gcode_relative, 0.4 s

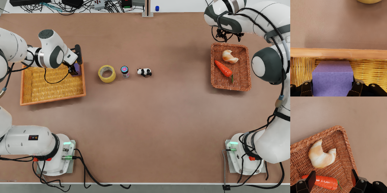R 598 -499 175, -28 -51 -81, -39 -71 59, 72. L 482 486 37, 0 -1 -100, -97 -23 1, 59. Camera -71 22 1042, 34 1 -94, 0 -100 -1

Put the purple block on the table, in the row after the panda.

T1 G91 G1 X0.0 Y0.0 Z0.0 A0.0 B0.0 C0.0 S71.6
T2 G91 G1 X0.4 Y-0.1 Z0.5 A0.2 B0.3 C0.0 S19.4
